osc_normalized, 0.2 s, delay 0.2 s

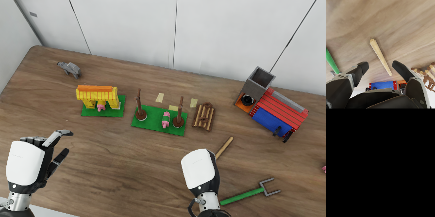R 377 -122 39, 41 -42 -81, 72 70 0, 40, tips -10 124 180, -7 185 174, -12 129 110, -34 125 105, -51 127 109. L 329 257 159, 66 -37 -66, 65 -18 74, 43, tips 55 124 171, 51 188 164, 41 132 105, 62 129 97, 78 128 96. Camera 169 -42 764, 46 10 -88, 22 -98 0

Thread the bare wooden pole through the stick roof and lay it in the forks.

[0.038, -0.041, -0.077, 0.000, 0.000, 0.000, 0.26, 0.000, 0.000, 0.000, 0.000, 0.000, 0.000, 0.000, 0.000, 0.000, 0.000, 0.000, 0.000, 0.000, 0.000, 0.000, 0.000, -0.003, -0.005, 0.000, 0.000, 0.000, 0.01, 0.000, 0.000, 0.000, 0.000, 0.000, 0.000, 0.000, 0.000, 0.000, 0.000, 0.000, 0.000, 0.000, 0.000, 0.000]
